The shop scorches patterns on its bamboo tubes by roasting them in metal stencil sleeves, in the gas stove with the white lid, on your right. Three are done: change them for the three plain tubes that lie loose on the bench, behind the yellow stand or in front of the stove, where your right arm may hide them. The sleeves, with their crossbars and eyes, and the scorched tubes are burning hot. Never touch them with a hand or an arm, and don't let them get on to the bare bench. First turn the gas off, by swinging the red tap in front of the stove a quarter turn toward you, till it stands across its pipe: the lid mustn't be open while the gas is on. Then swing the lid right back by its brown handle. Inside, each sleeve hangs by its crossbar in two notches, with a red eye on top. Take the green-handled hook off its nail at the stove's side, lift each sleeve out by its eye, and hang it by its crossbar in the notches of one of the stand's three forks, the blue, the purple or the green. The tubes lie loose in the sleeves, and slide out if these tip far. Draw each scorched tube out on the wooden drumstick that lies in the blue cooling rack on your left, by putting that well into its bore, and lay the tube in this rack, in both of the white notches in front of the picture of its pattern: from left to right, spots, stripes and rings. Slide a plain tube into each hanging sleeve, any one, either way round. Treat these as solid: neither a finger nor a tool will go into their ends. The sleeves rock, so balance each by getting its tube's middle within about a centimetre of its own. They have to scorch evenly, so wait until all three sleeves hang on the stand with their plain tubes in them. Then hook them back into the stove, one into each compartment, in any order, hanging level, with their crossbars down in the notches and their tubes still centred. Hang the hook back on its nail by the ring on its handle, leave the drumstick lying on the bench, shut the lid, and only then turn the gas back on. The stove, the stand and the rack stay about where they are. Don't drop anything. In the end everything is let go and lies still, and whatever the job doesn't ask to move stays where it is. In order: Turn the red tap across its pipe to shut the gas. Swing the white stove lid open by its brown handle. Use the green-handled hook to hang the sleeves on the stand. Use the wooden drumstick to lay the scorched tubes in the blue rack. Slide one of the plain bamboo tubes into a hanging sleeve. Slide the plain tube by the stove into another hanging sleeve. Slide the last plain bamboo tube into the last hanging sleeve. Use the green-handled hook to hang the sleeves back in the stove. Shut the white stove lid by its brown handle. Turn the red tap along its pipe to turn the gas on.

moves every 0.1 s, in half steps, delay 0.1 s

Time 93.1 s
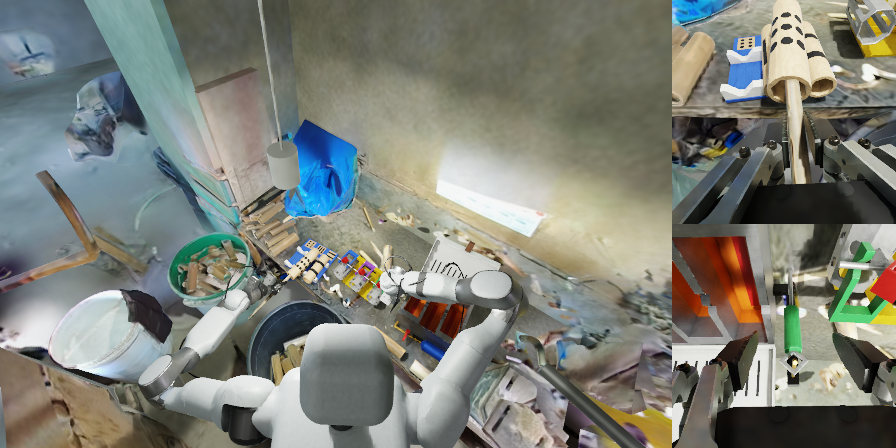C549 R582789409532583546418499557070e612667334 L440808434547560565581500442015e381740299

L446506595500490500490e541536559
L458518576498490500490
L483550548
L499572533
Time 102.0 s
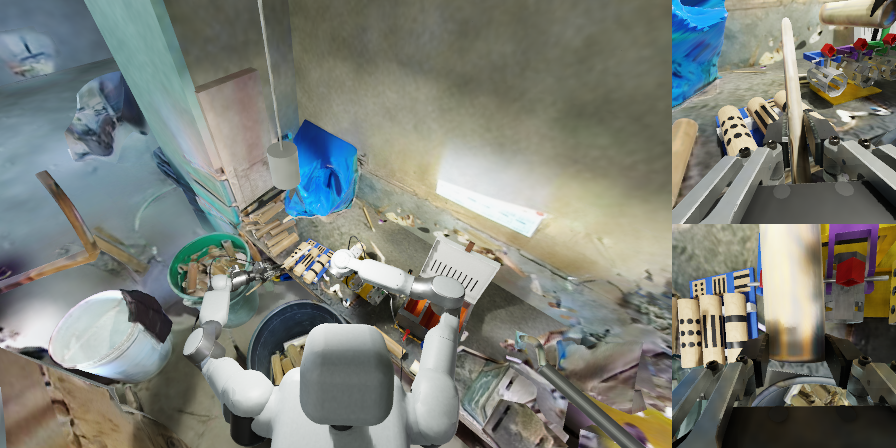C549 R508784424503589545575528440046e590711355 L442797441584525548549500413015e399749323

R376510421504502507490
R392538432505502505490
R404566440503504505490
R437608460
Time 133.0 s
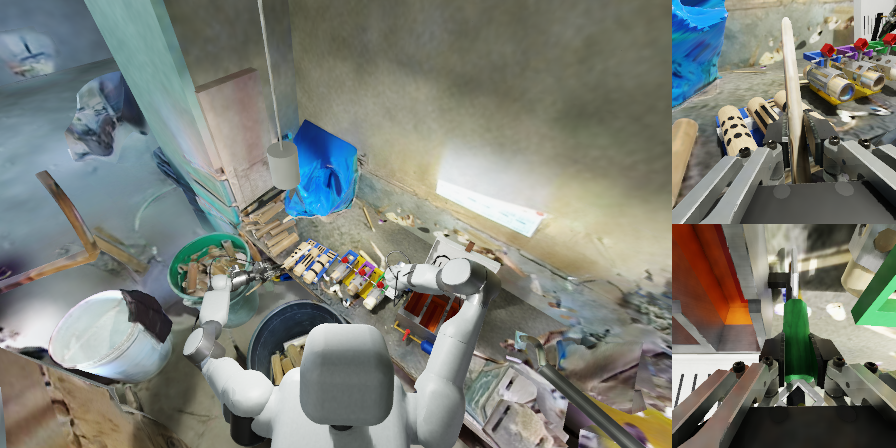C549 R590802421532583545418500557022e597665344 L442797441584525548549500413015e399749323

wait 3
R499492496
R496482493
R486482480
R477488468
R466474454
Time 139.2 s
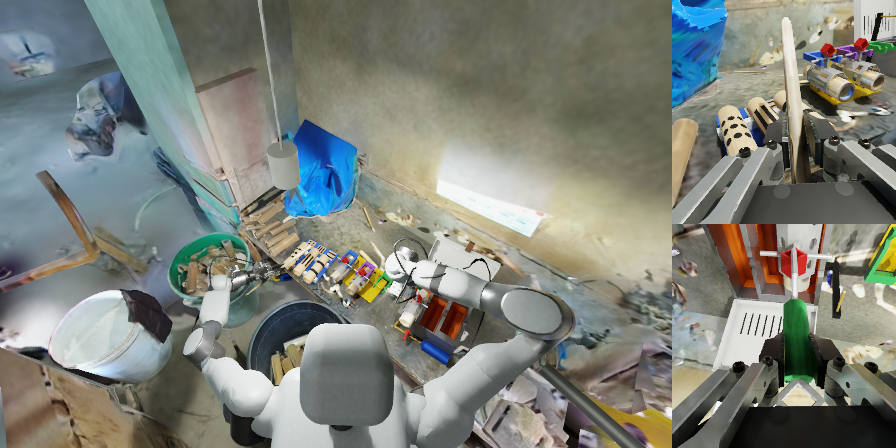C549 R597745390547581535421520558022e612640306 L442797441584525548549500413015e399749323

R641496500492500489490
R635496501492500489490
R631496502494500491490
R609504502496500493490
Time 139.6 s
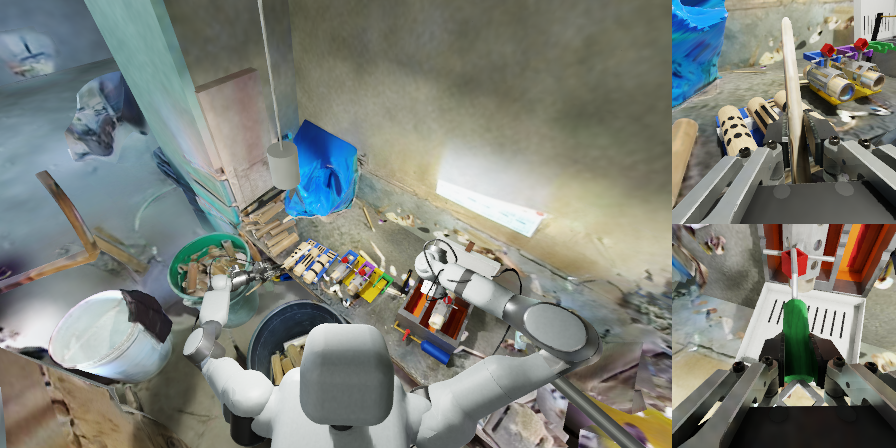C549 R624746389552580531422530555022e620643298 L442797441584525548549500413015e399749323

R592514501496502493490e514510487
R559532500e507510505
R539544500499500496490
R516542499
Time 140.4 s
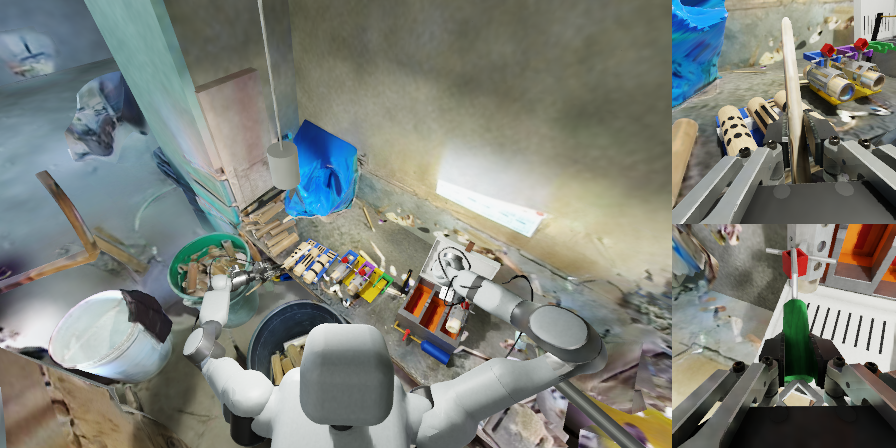C549 R638756389555578529423534554022e624648298 L442797441584525548549500413015e399749323

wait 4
R500512500
R500526500
R497556496
R497574496
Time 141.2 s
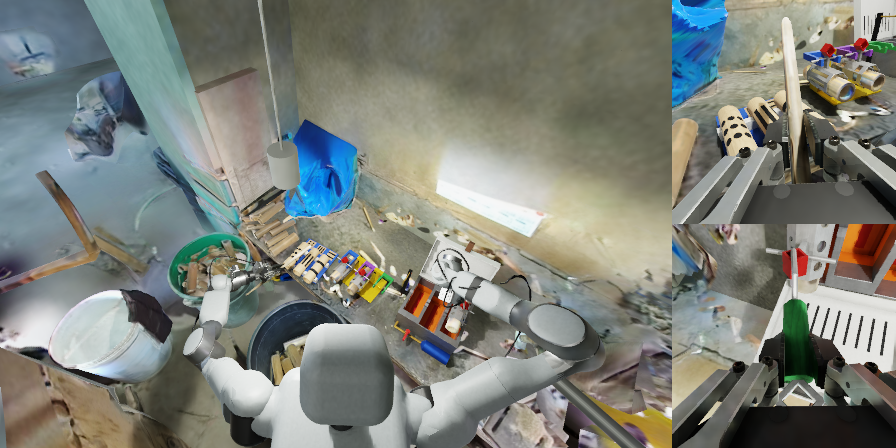C549 R638760390555578530423534554022e625650301 L442797441584525548549500413015e399749323

R497582495
R497582496
R498570498
R500558498
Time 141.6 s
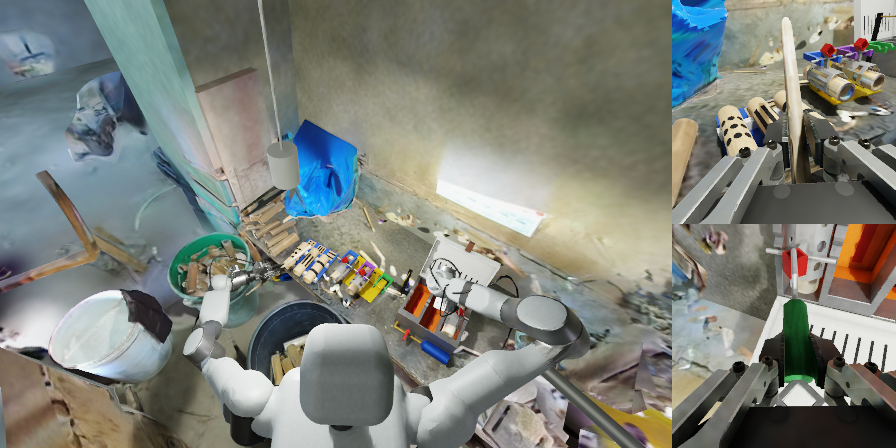C549 R638776389555578530423534554022e625655309 L442797441584525548549500413015e399749323

R498540502
R498528502
R501518504496500503490
R501514504495502503490
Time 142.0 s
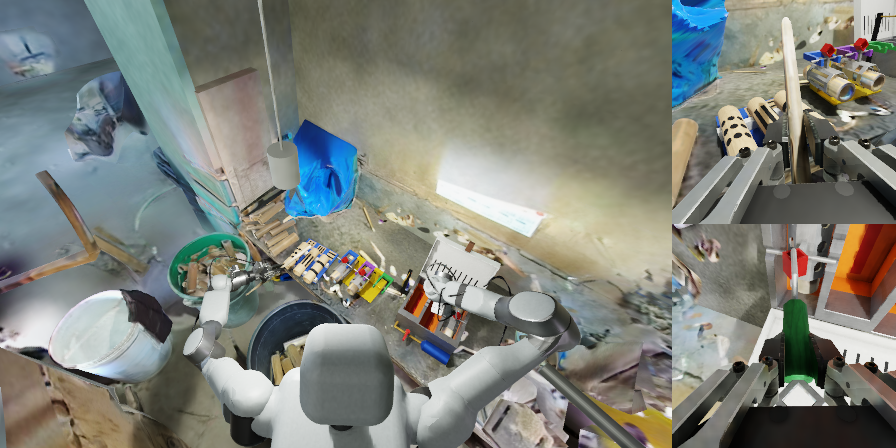C549 R638783389555579529423534554022e625659313 L442797441584525548549500413015e399749323

R504512507489506508490
R504512507482506512490e499512515
R511506514484508511490
R509506514486508511490
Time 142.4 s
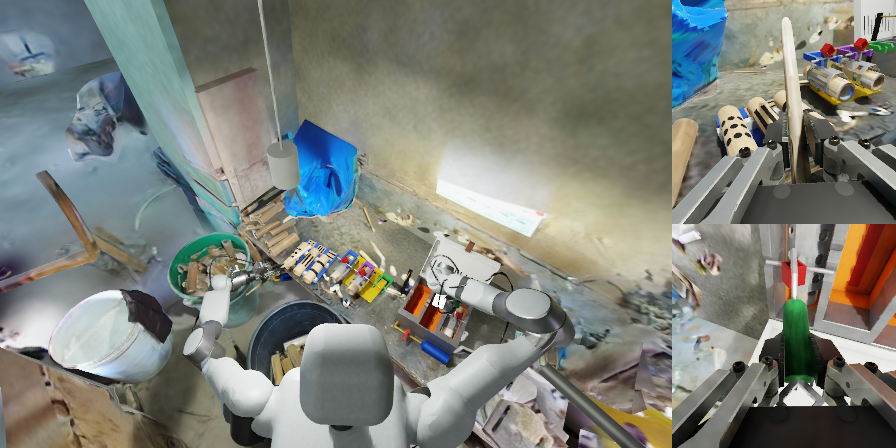C549 R639785390550585518423534553022e624660315 L442797441584525548549500413015e399749323

R503504504491506506490
R493502495
R481506475
R472504465
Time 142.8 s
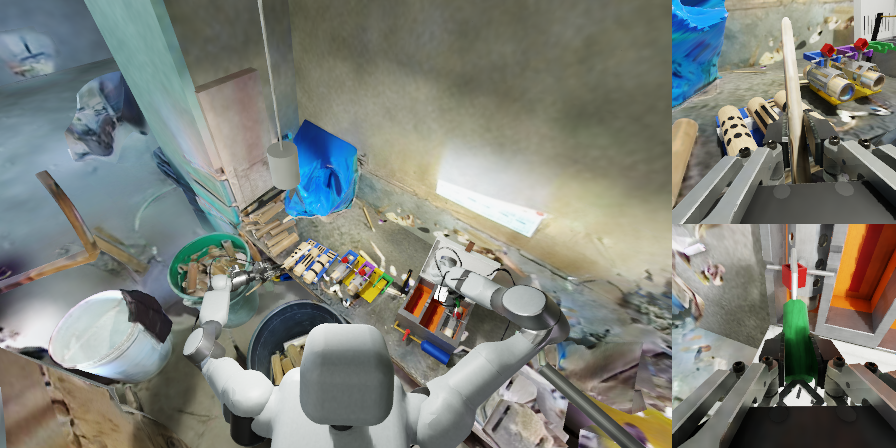C549 R639785389548586514423534554022e624661316 L442797441584525548549500413015e399749323

R475504466
R480504471
R488504482
R494504491
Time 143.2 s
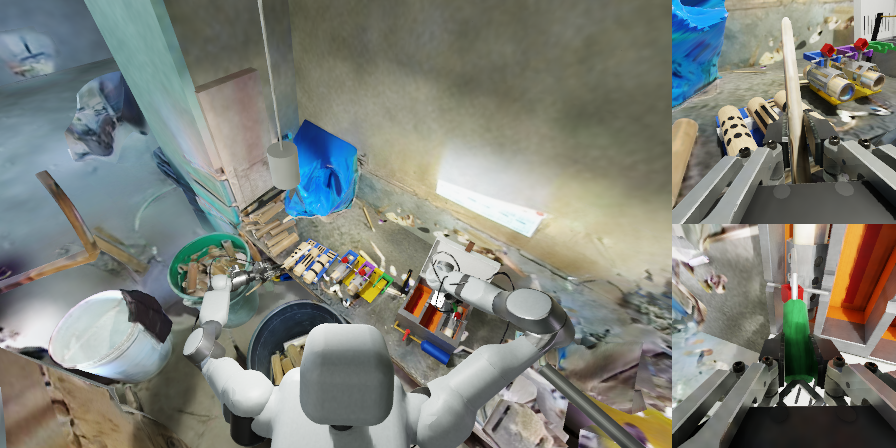C549 R635785384548587513423534554022e625660314 L442797441584525548549500413015e399749323

R497504496
R497504496
R500502498
R499504496
R499504496
R498502498
R498502498
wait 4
R484486493501500506490
R471470486504500509490
R440444484511500514490
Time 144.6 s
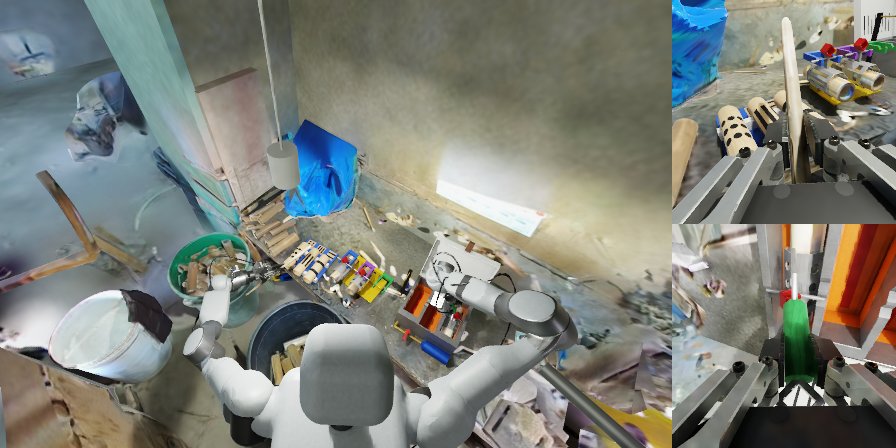C549 R632783383545588514422531555022e626658311 L442797441584525548549500413015e399749323

R412428479514500520490
R390444510514500518490
R380468543511502514490
R377486558508502511490e464496565
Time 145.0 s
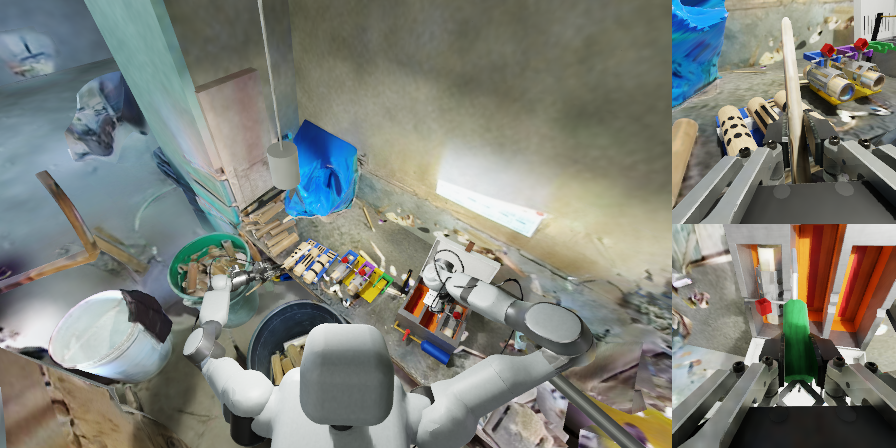C549 R611772384534592521420517558022e625655307 L442797441584525548549500413015e399749323

R380492563508502511490e460504572
R378496564508502511490
R379496568508502511490
R379496568508502511490
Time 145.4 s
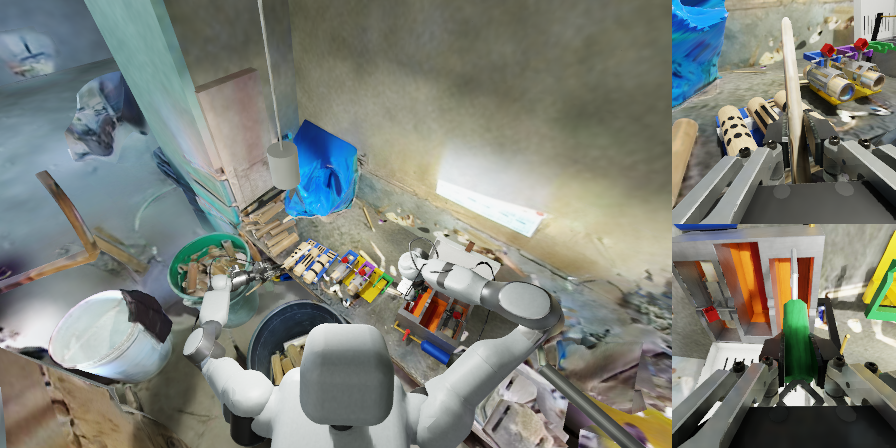C549 R586771397528593525421507561022e615654321 L442797441584525548549500413015e399749323

R381494567510504510490
R379494566510504510490e446524566
R379496566508504511490e444532567
R379500566506504511490
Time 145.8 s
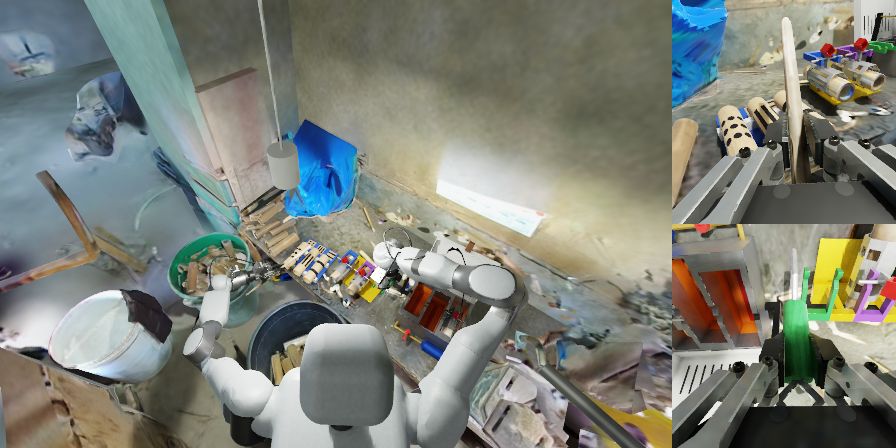C549 R561770409522593530423498563022e602657334 L442797441584525548549500413015e399749323

R381498567508504511490
R406516570511504512490
R433536573513502514490
R466538552508502511490e494550530
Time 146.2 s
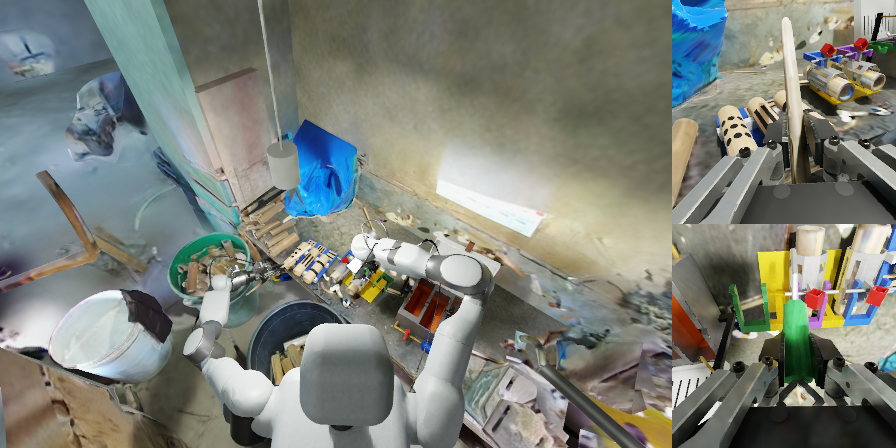C549 R541774424515592537424486564022e592662344 L442797441584525548549500413015e399749323

R482528532506502507490e504540518
R491512516503502505490
R499504506
R501498504
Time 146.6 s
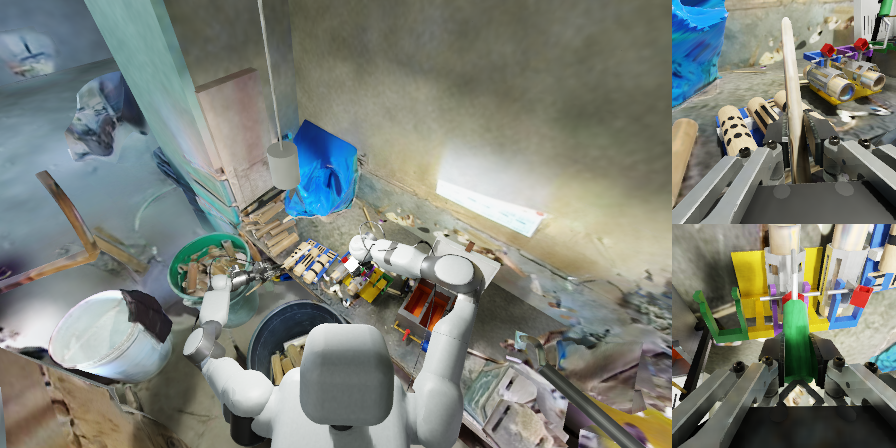C549 R538777428512591539425483564022e591668348 L442797441584525548549500413015e399749323

hold
hold
R508498511
R516500517
R524500526
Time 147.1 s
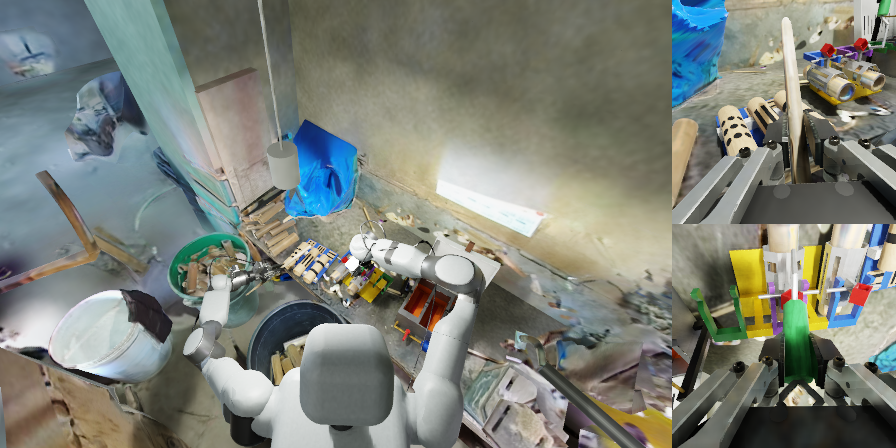C549 R539777429511591539425482564022e592668348 L442797441584525548549500413015e399749323

R528502529
R529500531
R528500529
R518498517505502495490
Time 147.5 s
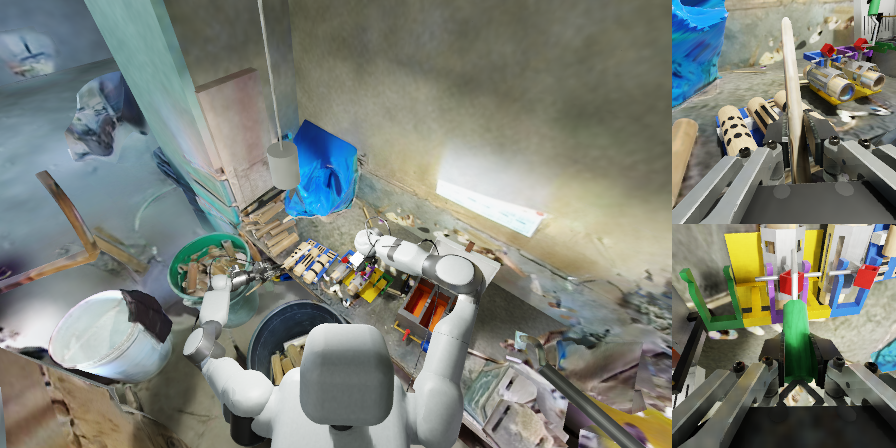C549 R544777435511591539425482564022e592669348 L442797441584525548549500413015e399749323

R507498505509504492490
R492496491512502487490e490496502
R492494489515502485490e486494503
R487496484514502487490
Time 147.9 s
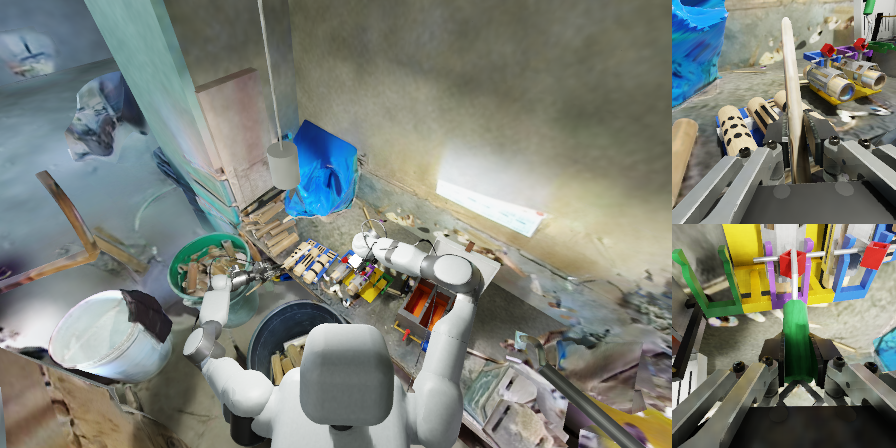C549 R545776436520586547426482565022e590669348 L442797441584525548549500413015e399749323

R489496486512500487490
R496484491509500492490
R499474494
R496472493
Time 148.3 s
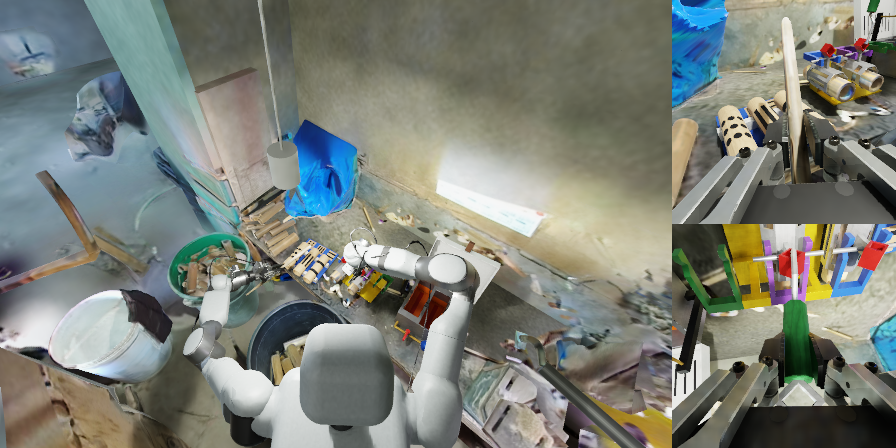C549 R544774433525582551425483564022e588667348 L442797441584525548549500413015e399749323

R489476488e511496494
R466484466502496500490e507500496
R446494446500494502490
R432498428498490500490
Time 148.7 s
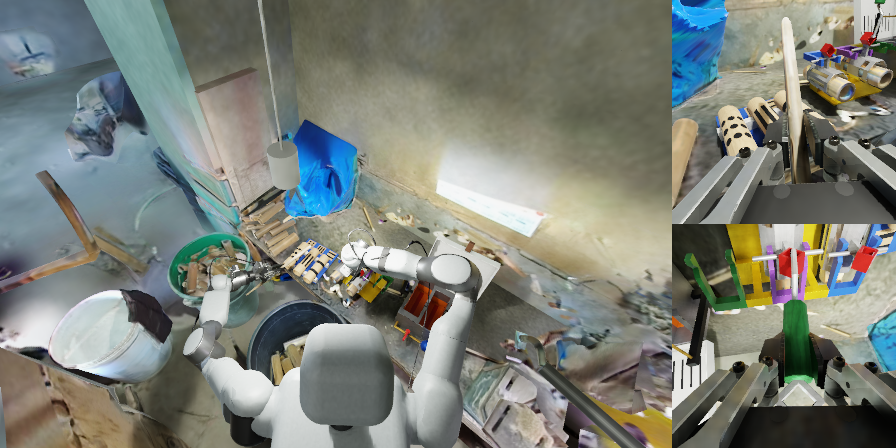C549 R538771427525582552424483563022e588665348 L442797441584525548549500413015e399749323

R432494426500490500490
R435490430502492500490
R439492431502492500490e483498506
R455472448500492500490e495492497
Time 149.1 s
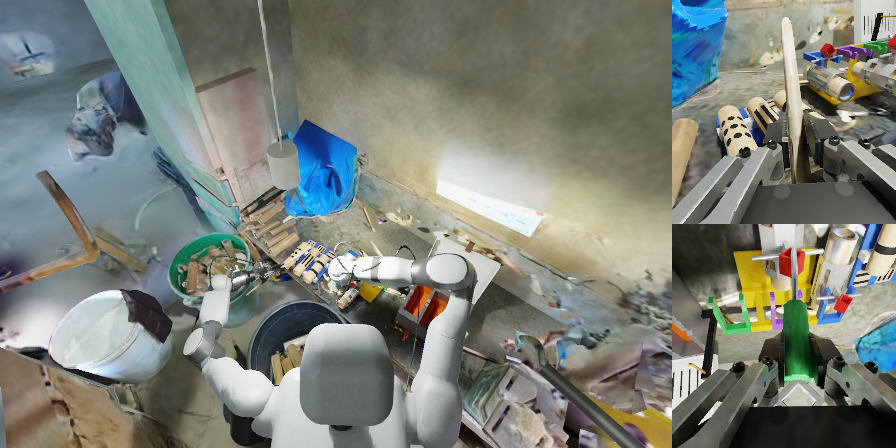C549 R526770412522581554421483559022e585663347 L442797441584525548549500413015e399749323

R470458461
R498418482
R520394488
R550398494502500498490
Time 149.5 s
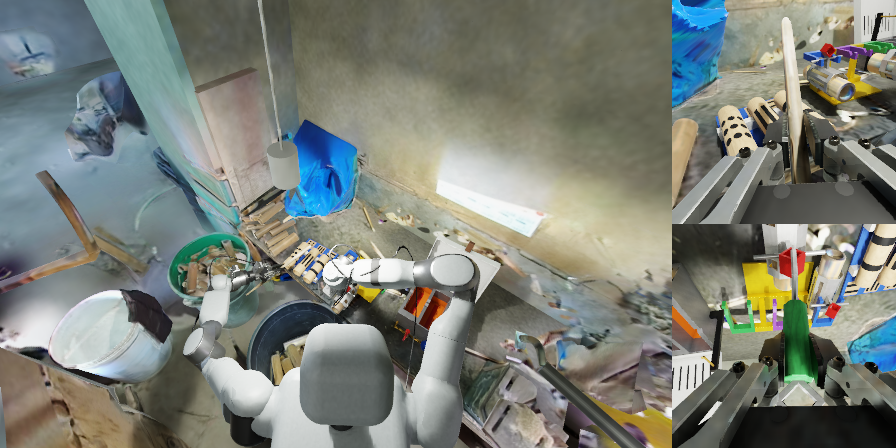C549 R525757406521583552420484558022e588657343 L442797441584525548549500413015e399749323

R569416490499498494490
R603448487494500489490e556454433
R626472488493500487490e557460431
R643486489493502485490
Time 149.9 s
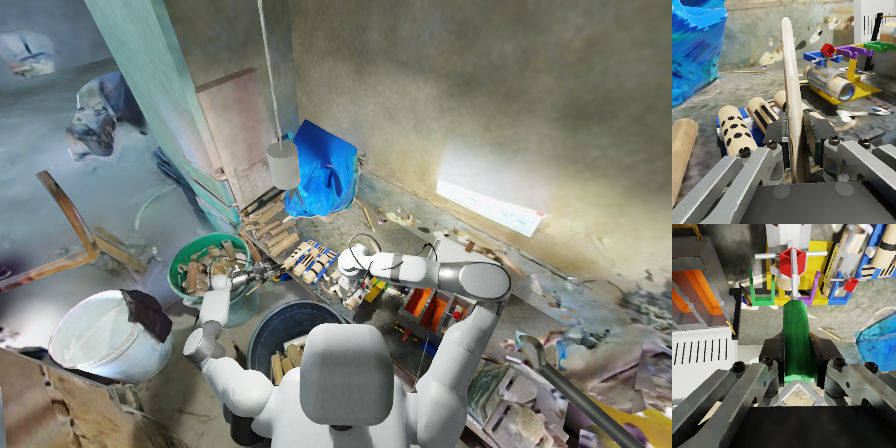C549 R545746403526583549418492557022e600650331 L442797441584525548549500413015e399749323

R645492489490502484490
R644496487490500484490
R642496487491500486490e552492436
R642496485491502486490e544488434
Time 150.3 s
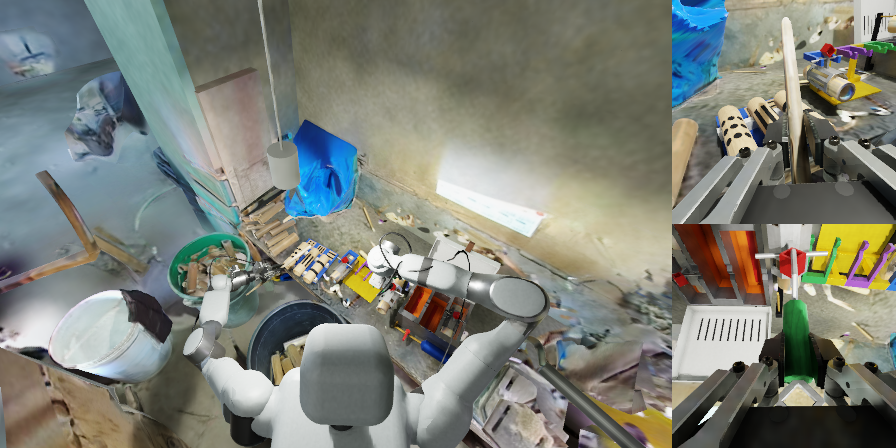C549 R574746400535583543418506557022e613649319 L442797441584525548549500413015e399749323

R644492487490502484490
R642494485490502484490
R638494488491502486490
R616504488494502489490e522498457
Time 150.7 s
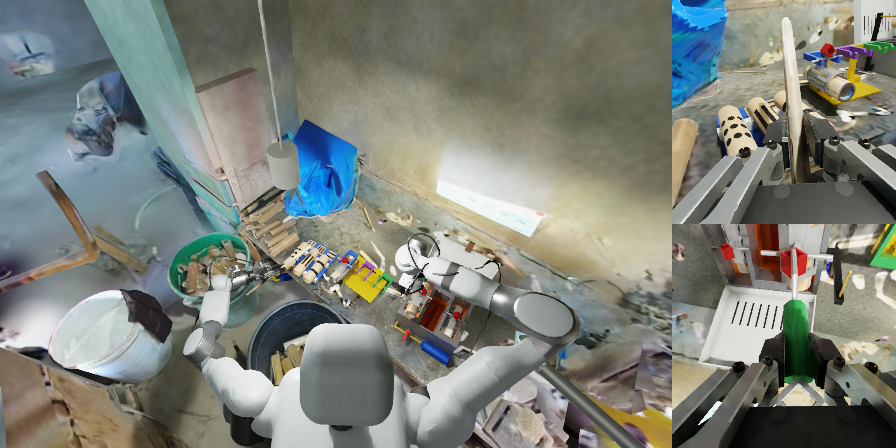C549 R603745397544582536419520555022e621649308 L442797441584525548549500413015e399749323

R600510492496502491490e508490468
R568528492496502491490
R544546497497502495490
R520544496
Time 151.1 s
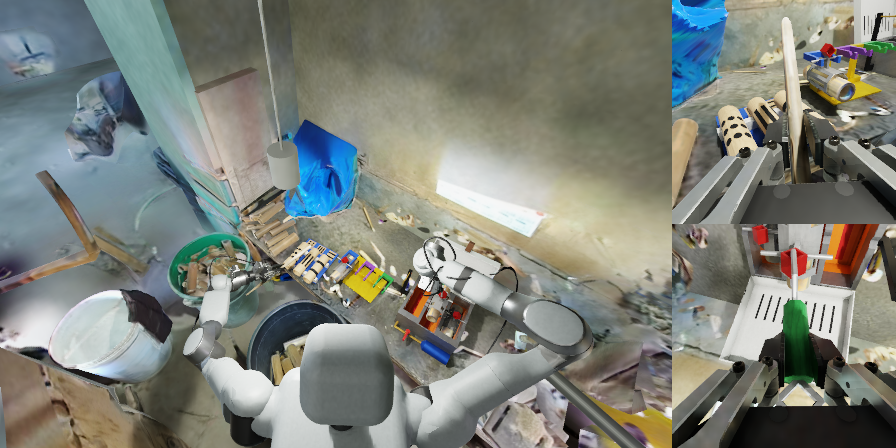C549 R617751396549580534420525555022e623650304 L442797441584525548549500413015e399749323

R509530496
R502512502e489490506
R502504500e488488502
R504494501
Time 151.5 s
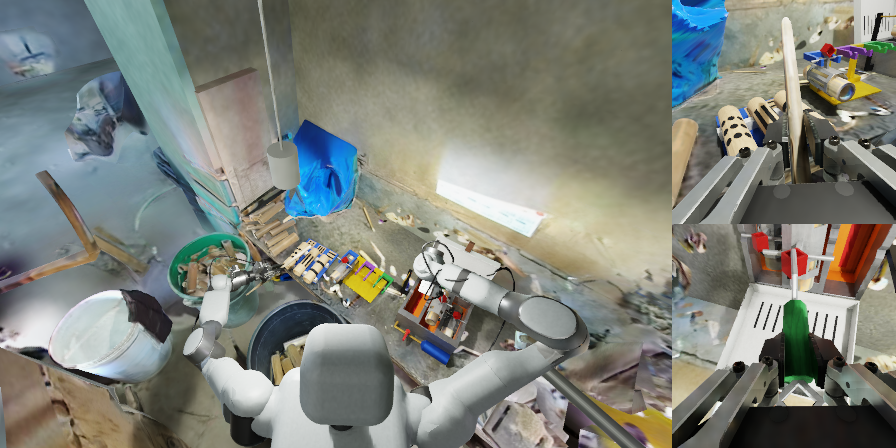C549 R618756396549581533420526555022e623651306 L442797441584525548549500413015e399749323

R502494502
R502496502
R502496502
R502496502
R502496502
R500496502
R500496502
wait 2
R500512502
R500524502
R500552498
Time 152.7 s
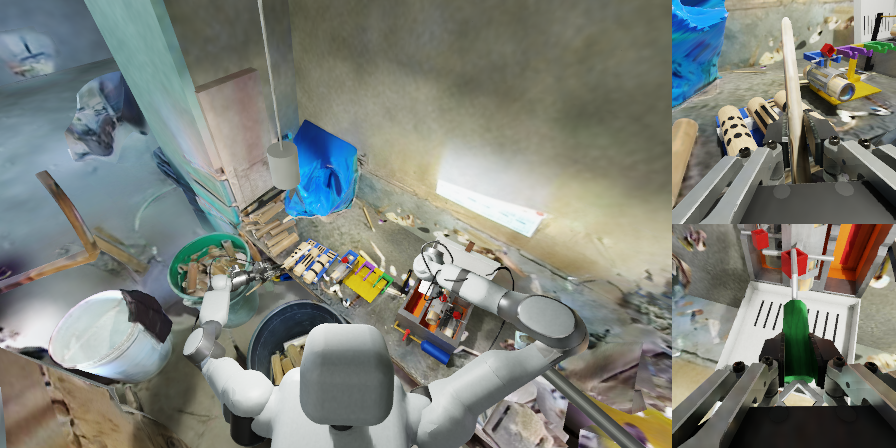C549 R618757396549580534420525555022e622651308 L442797441584525548549500413015e399749323

R500572498
R501584494
R501582494
R501570496
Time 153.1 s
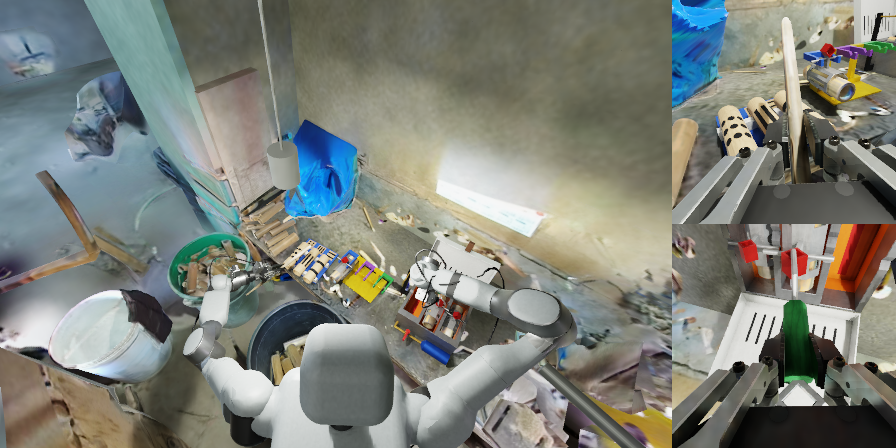C549 R618772396549580534420525555022e622655314 L442797441584525548549500413015e399749323

R502560498
R504542499
R504532497
R504520501498502502490
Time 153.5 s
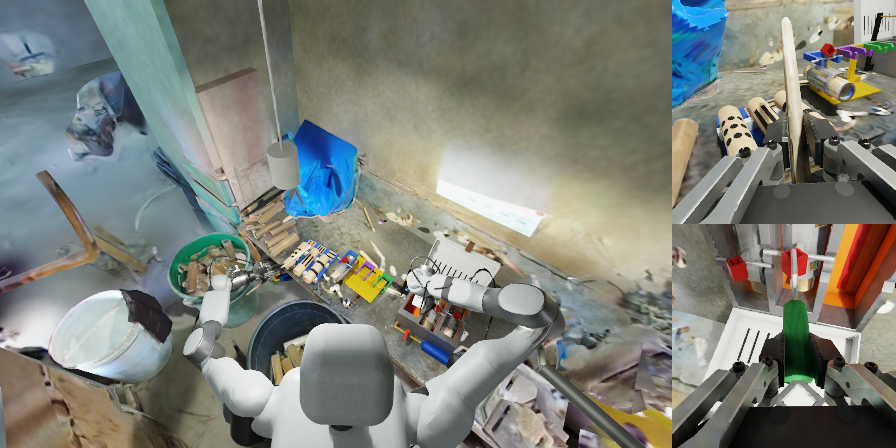C549 R618781396549580534420526555022e621659319 L442797441584525548549500413015e399749323

R504516501495504503490
R505512505487506509490
R506512509482506512490
R510506516486506511490
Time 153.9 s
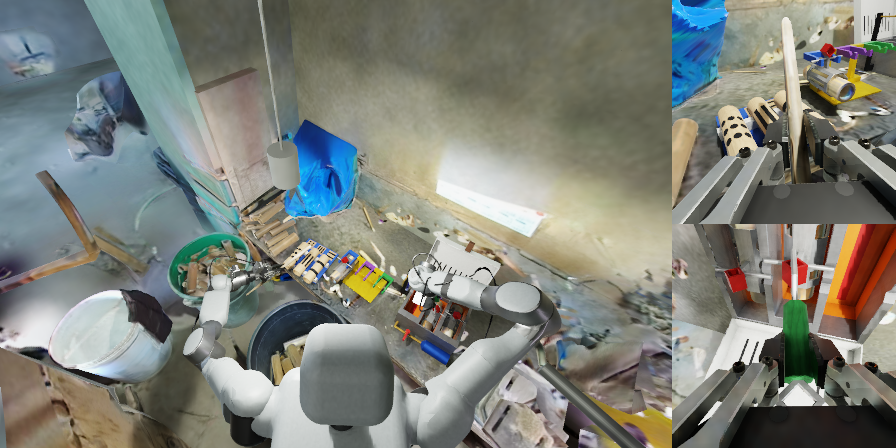C549 R619784396545586525421526555022e621661321 L442797441584525548549500413015e399749323

R509508513486506511490
R502506502489504508490
R497502495495502503490
R483504475
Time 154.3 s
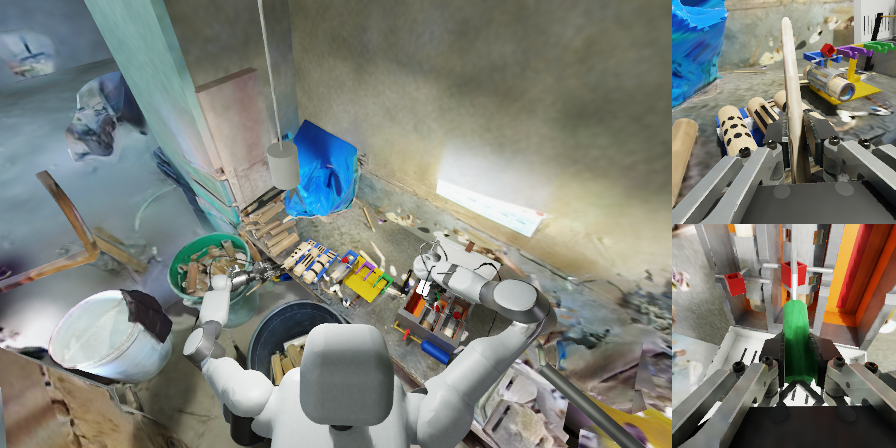C549 R620785397541589517421526555022e621662322 L442797441584525548549500413015e399749323

R475504466e514504487
R475504466e515504485
R478504474
R487502486
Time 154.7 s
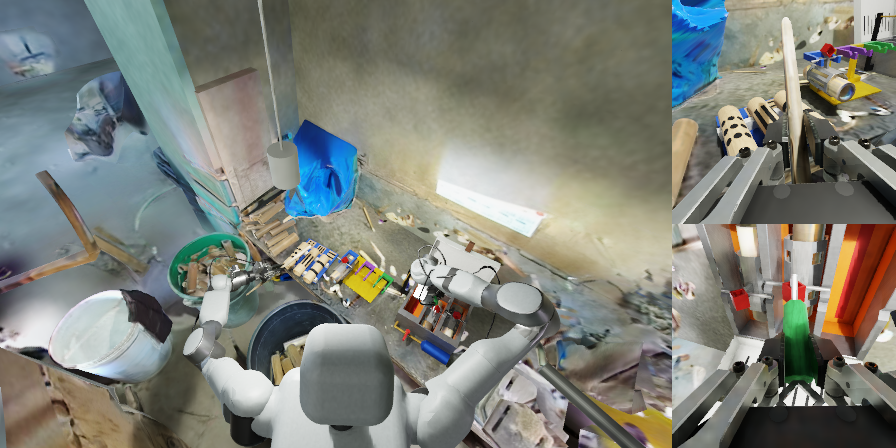C549 R616785392541589517421526555022e622662321 L442797441584525548549500413015e399749323

R494502493
hold
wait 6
R486484501502502502490
R471466500503502504490
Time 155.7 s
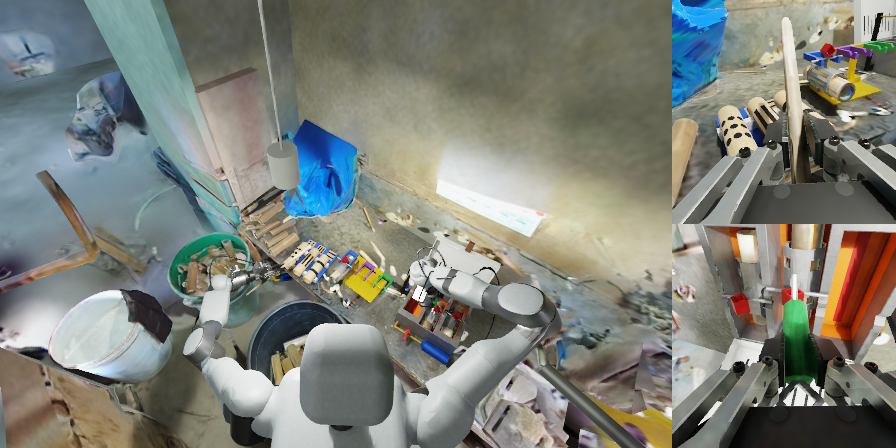C549 R614784390541590517421526556022e622661320 L442797441584525548549500413015e399749323

R437442513506500509490
R411426522508500511490
R391444545513500512490
R382474561513500516490
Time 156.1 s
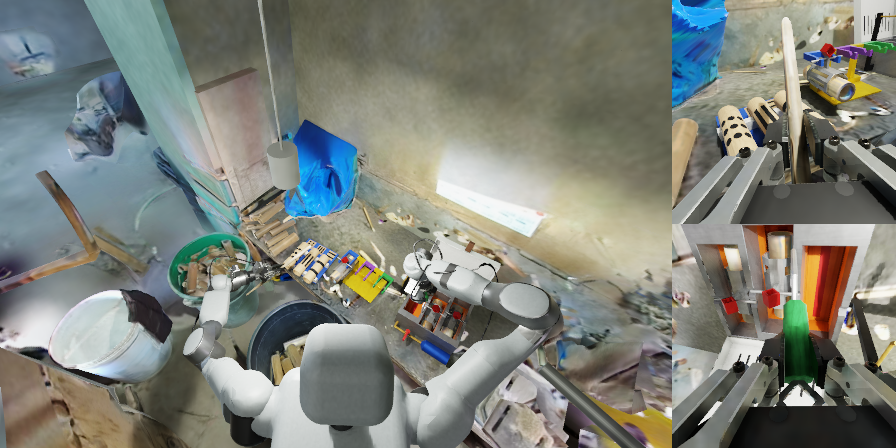C549 R597772395534592521420516558022e618658321 L442797441584525548549500413015e399749323

R383494565513502516490
R385496568513504514490
R383498567511502514490e459524557
R383498569513502516490e462530555
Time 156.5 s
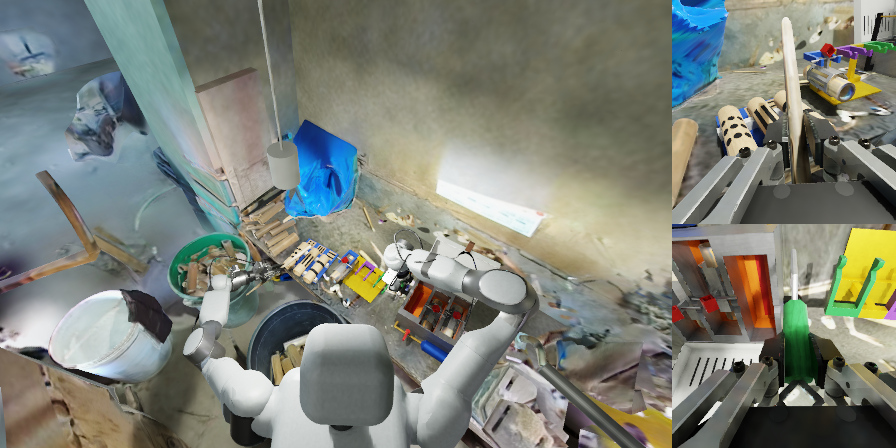C549 R573771408525592529421502561022e609658331 L442797441584525548549500413015e399749323

R381500567512504518490
R381498567511504516490
R384496571513504516490
R383498569513504516490
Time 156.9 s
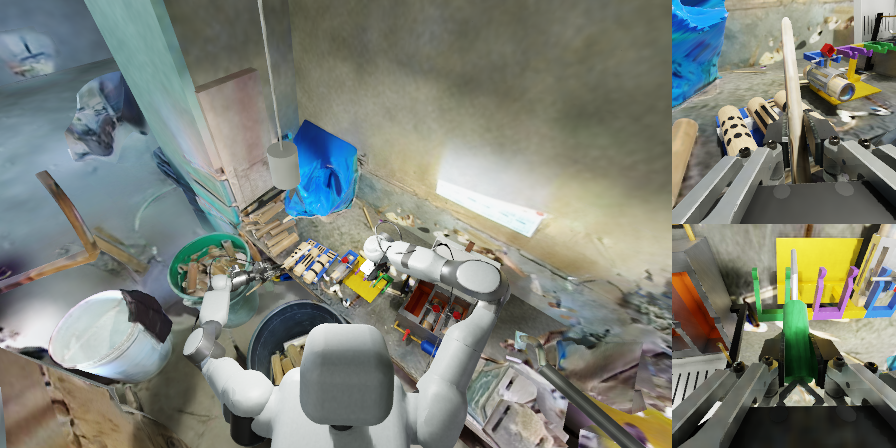C549 R548771422514592537423487562022e599664341 L442797441584525548549500413015e399749323

R385500568511504516490e447542548
R385500568511504516490e448550545
R412522569511502516490
R434542569513500516490
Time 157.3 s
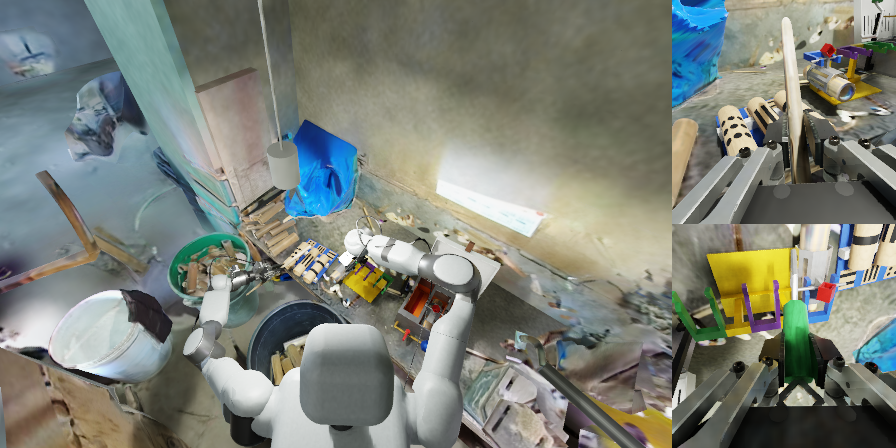C549 R525772436504589545426472562022e589671350 L442797441584525548549500413015e399749323

R469542549508502511490
R482532530506502507490
R491512518e500526508
R497506505e503516504
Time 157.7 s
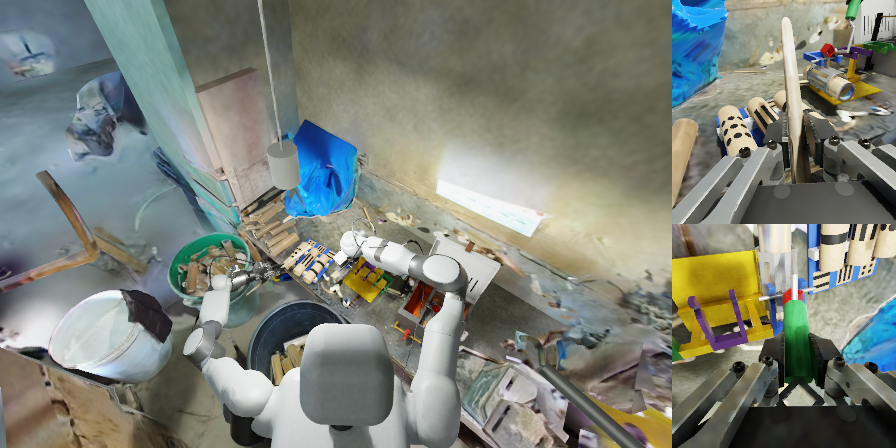C549 R521778443500587549429465561022e586678353 L442797441584525548549500413015e399749323

hold
hold
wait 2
R508502511
R516502517
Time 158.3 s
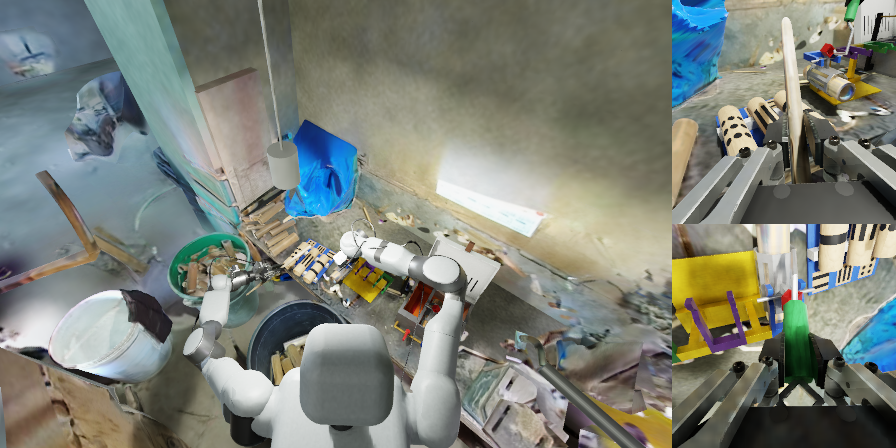C549 R521778444500587549429465561022e586679354 L442797441584525548549500413015e399749323

R524500526
R528500529
R529502531
R526502529e505520503
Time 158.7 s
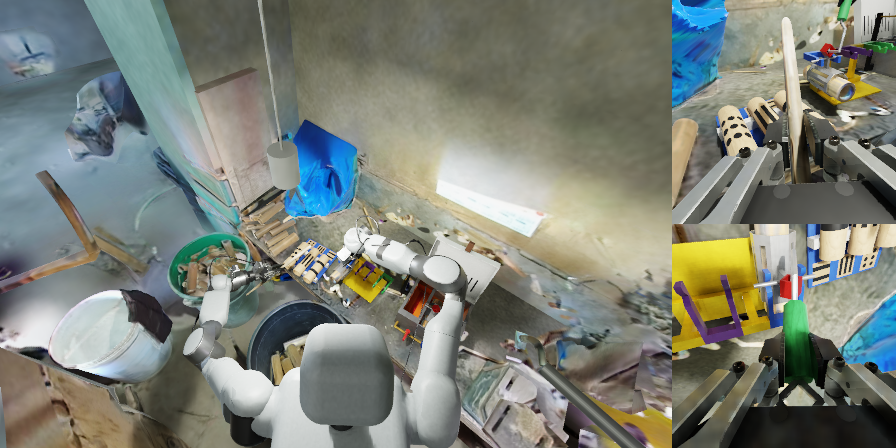C549 R526778449500587549429465561022e587681354 L442797441584525548549500413015e399749323

R515500515503502495490e503514504
R502498502507504493490
R488496490512504489490
R487494486516506487490
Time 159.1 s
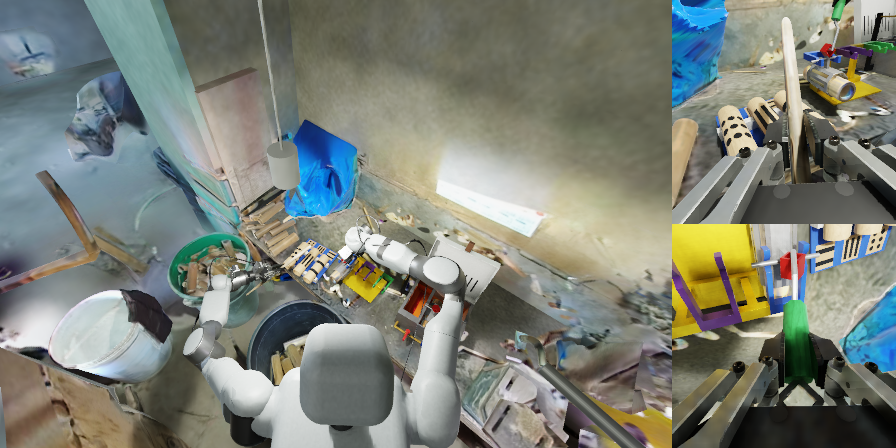C549 R528777451506584554430465562022e586682354 L442797441584525548549500413015e399749323

R489496486514504487490
R489496488512504487490
R496484493507502493490
R497474495e508500498
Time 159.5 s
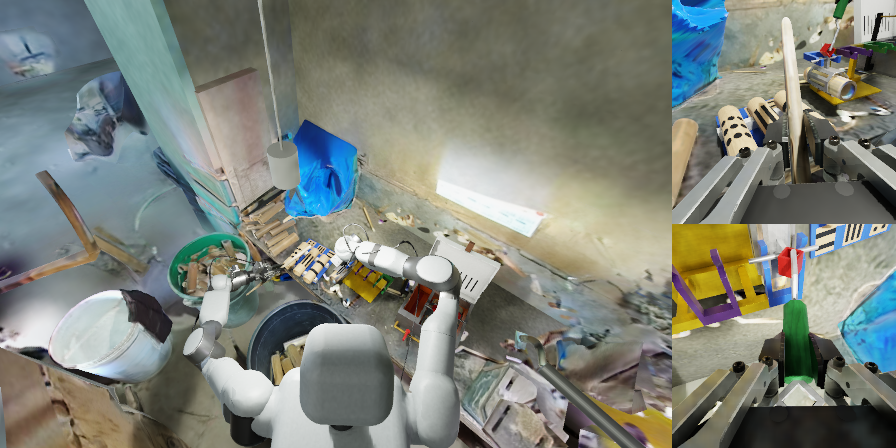C549 R526776449514578560429465561022e583680355 L442797441584525548549500413015e399749323

R496472493e514502497
R483478485500498500490
R459488461500492500490
R444488446502488502490
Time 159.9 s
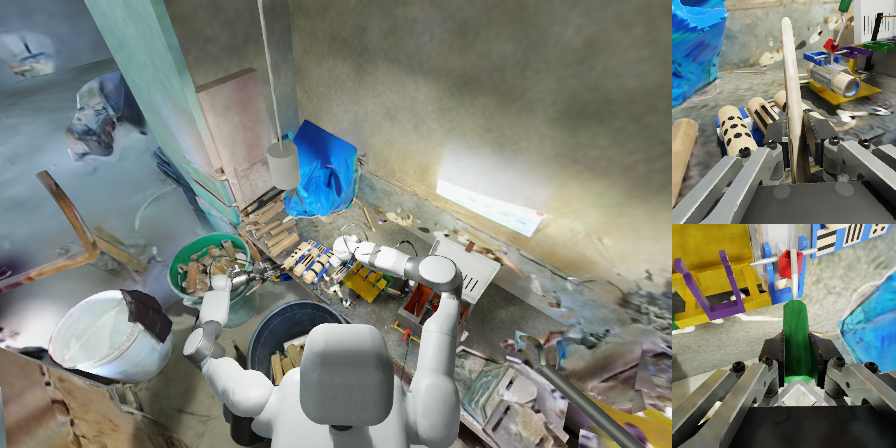C549 R524772445514578560428466561022e583679354 L442797441584525548549500413015e399749323

R433492430502486500490
R430494427502486500490e496506503
R430492429500486500490e497512505
R436494429498488502490
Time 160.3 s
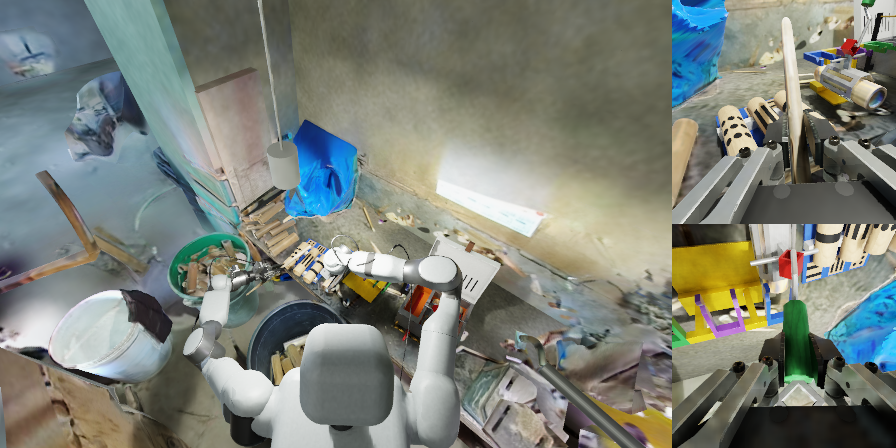C549 R512772431509578562423466555022e583677354 L442797441584525548549500413015e399749323

R467478439500490498490
R495462446499492494490
R532432448496498491490
R556416444494498489490e547444462
